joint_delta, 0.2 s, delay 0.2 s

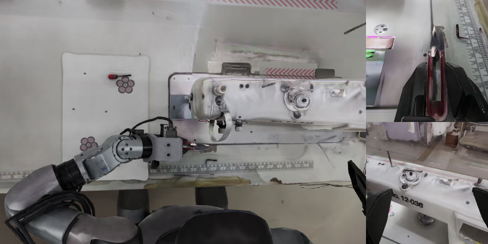R joints 26 -64 -110 -24 79 80 54, 170 -272 308, 87 41 -28, 41 -91 -3, 82. L joints -32 67 -52 -37 -38 19 -27, 156 1 26, 1 -86 -51, -100 -1 0, 18. Camera 207 118 752, 1 -15 -99, 5 -99 15

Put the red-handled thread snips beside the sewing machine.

R500500500500500500500501 L493446462529543514512514
